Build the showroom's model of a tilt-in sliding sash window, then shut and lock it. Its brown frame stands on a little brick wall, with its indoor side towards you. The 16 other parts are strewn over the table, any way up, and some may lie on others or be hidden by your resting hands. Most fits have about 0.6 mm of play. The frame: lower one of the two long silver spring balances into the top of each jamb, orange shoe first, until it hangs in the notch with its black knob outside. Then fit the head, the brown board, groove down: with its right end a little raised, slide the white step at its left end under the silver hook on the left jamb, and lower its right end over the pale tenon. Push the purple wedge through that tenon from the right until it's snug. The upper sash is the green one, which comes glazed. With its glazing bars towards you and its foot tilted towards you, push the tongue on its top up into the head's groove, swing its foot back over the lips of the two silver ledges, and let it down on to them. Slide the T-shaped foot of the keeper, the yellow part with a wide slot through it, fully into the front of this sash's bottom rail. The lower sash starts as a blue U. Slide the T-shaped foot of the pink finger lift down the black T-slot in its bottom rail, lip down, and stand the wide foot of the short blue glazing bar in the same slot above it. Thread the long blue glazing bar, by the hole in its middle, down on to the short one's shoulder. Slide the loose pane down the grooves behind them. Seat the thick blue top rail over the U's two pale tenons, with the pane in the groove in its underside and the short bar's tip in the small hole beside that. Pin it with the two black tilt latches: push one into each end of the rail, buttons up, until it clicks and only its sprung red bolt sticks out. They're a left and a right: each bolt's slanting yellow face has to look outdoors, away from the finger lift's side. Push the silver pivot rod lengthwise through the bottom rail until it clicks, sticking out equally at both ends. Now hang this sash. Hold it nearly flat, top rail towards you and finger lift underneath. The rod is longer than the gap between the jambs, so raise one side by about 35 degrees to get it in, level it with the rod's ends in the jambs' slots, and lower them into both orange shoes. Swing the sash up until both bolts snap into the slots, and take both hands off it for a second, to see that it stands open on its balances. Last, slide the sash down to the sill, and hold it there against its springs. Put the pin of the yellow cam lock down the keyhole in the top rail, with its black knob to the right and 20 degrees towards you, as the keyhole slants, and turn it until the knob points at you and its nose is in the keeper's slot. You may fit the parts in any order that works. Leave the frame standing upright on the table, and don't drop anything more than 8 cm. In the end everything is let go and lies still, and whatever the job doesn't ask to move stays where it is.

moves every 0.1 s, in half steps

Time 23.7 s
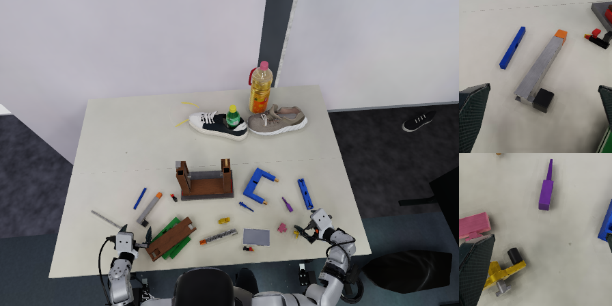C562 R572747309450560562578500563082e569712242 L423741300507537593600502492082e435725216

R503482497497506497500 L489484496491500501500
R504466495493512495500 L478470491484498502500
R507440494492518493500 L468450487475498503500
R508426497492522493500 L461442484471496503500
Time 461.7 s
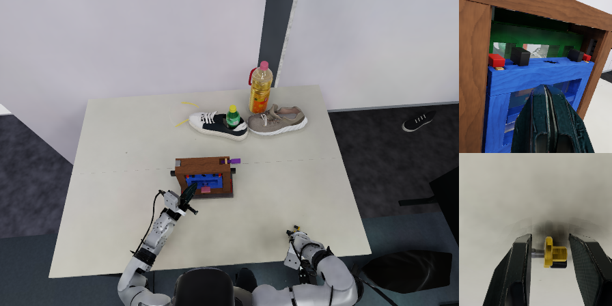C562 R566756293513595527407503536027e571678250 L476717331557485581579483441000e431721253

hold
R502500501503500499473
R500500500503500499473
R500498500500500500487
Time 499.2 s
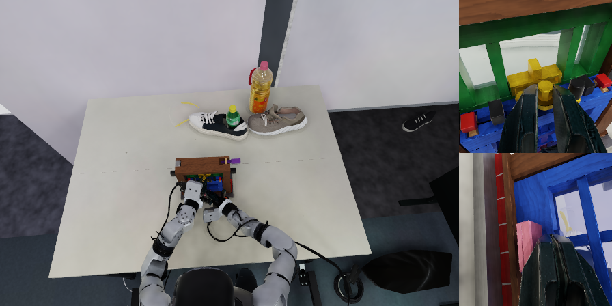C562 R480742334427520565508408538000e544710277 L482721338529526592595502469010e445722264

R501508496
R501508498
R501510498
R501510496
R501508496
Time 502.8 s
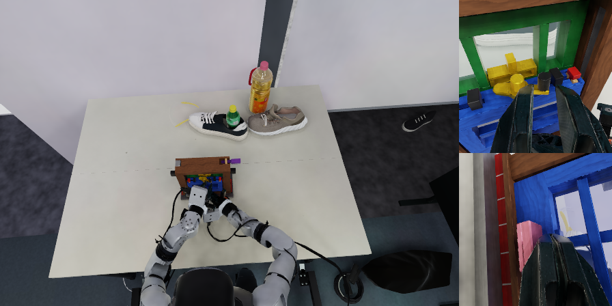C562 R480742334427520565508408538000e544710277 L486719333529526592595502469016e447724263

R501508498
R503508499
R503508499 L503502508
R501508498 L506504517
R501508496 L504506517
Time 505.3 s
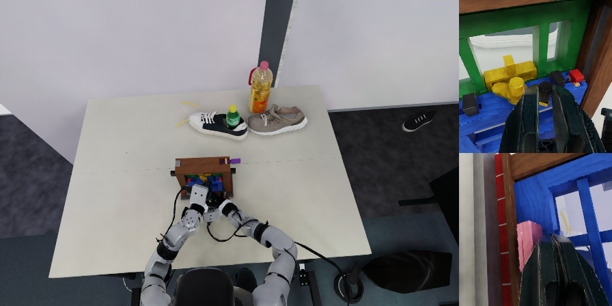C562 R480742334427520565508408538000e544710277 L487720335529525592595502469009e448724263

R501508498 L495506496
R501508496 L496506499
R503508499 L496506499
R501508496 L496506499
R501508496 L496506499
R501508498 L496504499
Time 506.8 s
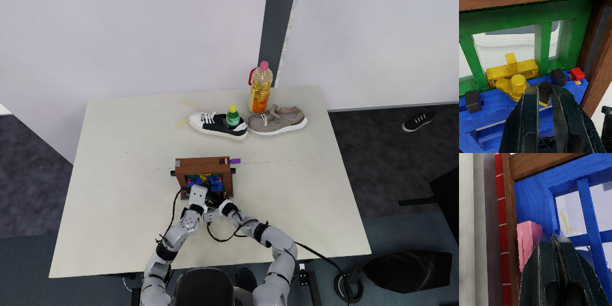C562 R480742334427520565508408538000e544710277 L486720334529525592595501469009e447724262

R503508499 L497504497
R503508499 L493504495
R501508498 L490502494
R503508499 L488502493
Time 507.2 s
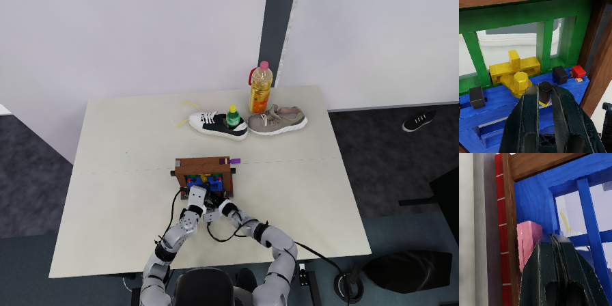C562 R480742334427520565508408538000e544710277 L485720333530525592595501469009e446724262

R503508499 L488502493
R503508499 L487502495
R503508499 L486502497
R501510496 L486502498
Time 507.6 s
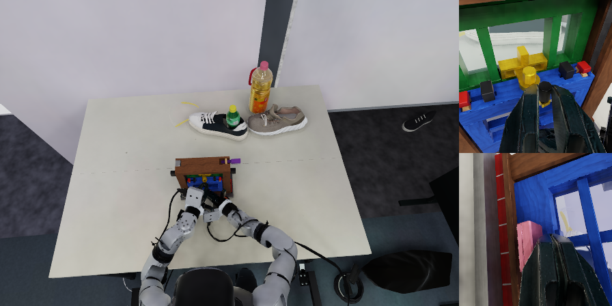C562 R480742334427520565508408538000e544710277 L483720332530525592595501469009e445724261

R503510499 L489502500
R503508499 L494502500
R503508499
R501508496
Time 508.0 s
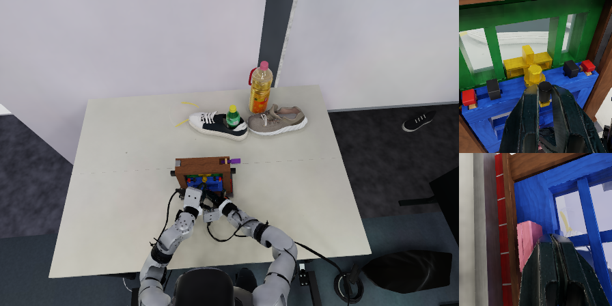C562 R480742334427520565508408538000e544710277 L482720332529525592595501469009e444724260

R503508499
R501508498
R503508499
R503508499
R501510496
R503510499
R503508499
R503508499
R501508496
R503508499 L500500500500500500514
R501508498 L500500500500500500511
R501508498 L502498501500502500507
R503508499 L509480504506504496500
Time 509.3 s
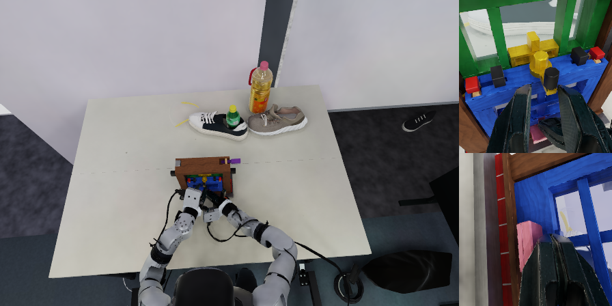C562 R480742334427520565508408538000e544710277 L481723332528529592595503470020e444725260

R501508496 L507482503506502496500
R501508498 L506488502
R501508498 L504492501
R503508499 L502494501
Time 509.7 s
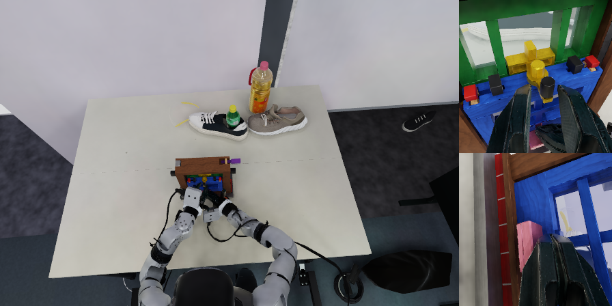C562 R480742334427520565508408538000e544710277 L482721332529527592595502470019e444725260

R503502499 L496492483
R501496496 L492490467
R501490496 L477488456
R501486498 L465488454
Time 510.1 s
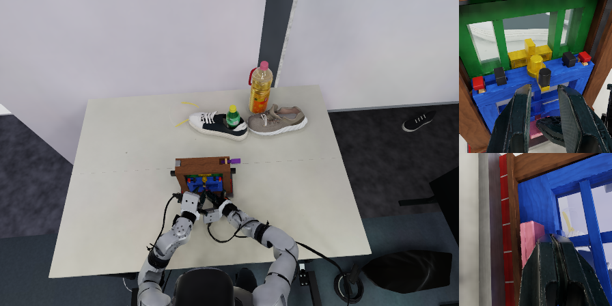C562 R480742333427523564506408539000e545710277 L480719327529526592595502469020e442725257

R509482495 L454486453
R516478491 L451486455
R513478494 L467492469
R515472489504502506524 L484496485
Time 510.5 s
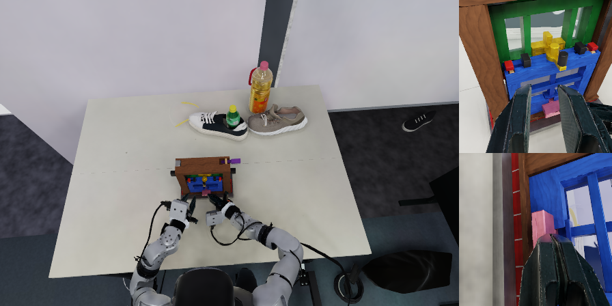C562 R483743330427527563503410542004e549709275 L473716321529525592595502470019e437726252

R521468485506502507524 L495504496
R523462481508502507516 L496508499
R506464490508500507500 L496508499
R503464493508500507500 L496508499
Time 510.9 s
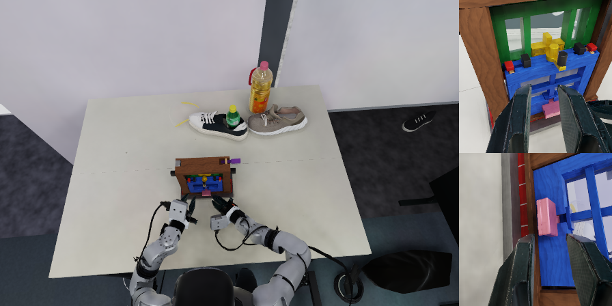C562 R487743327428528563503410543023e553707273 L473716321529525592595502469019e437726252

R508466497508500507500 L496508499
R510466496508500507500 L498506499
R508466497508500507500
R503468497508500507500
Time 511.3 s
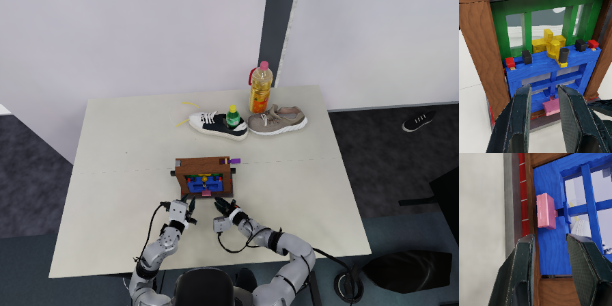C562 R490741324428528563503410543023e556706271 L472717320529526592595502470019e437726252

R505468498508500507500
R507468499508500507500 Le491494501
R504470501508500507500 Le489494500
R497470503508500507500
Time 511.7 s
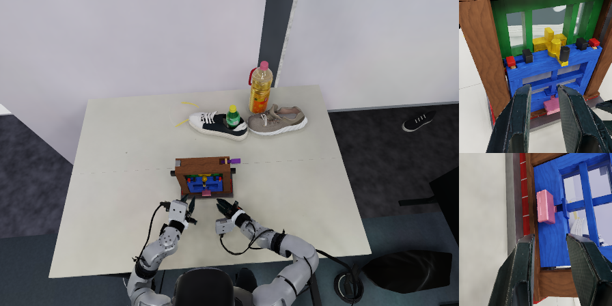C562 R492741323428528563503410544023e558705270 L472717320529526592595502469019e436725252

R495472507510500508500
R497472507510502508500
R498474510509502506500
R496474509509500506500
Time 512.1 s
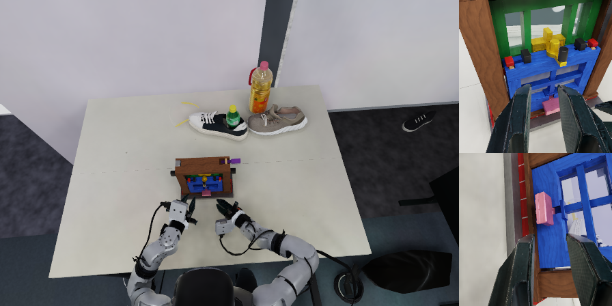C562 R492740323427527563504410543023e558705270 L473717320529526592595501469019e436725252

R496476509507500505500
R497480507507500505500
R500488506
R499494502
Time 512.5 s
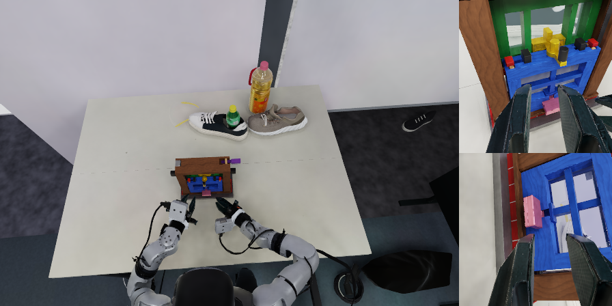C562 R491738323427523564506409540023e558704270 L472717320529526592595502469019e435725252

hold
hold
hold
hold
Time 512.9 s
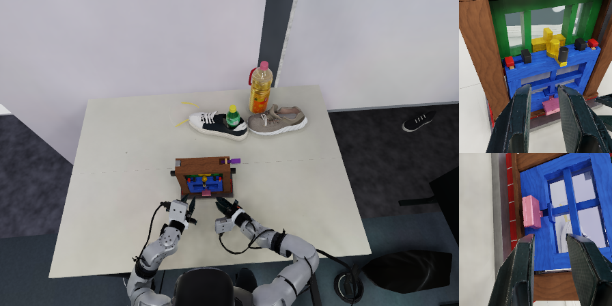C562 R491738323427523564506409540023e558704270 L472717320529526592595502469019e435725252

hold
hold
hold
hold
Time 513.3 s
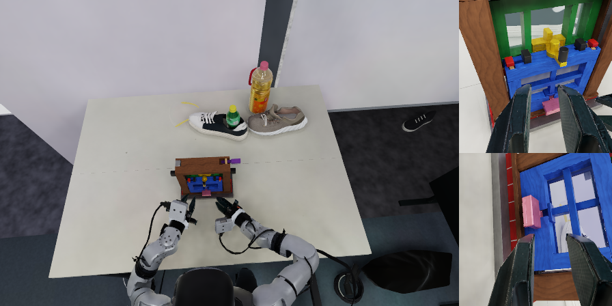C562 R491738323427523564506409540023e558704270 L472717320529526592595502469019e435725252

hold
hold
hold
hold
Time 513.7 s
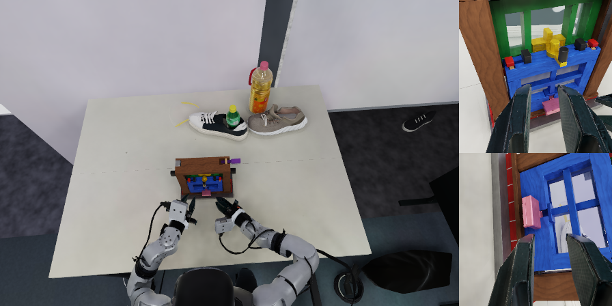C562 R491738323427523564506409540023e558704270 L472717320529526592595502469019e435725252

done
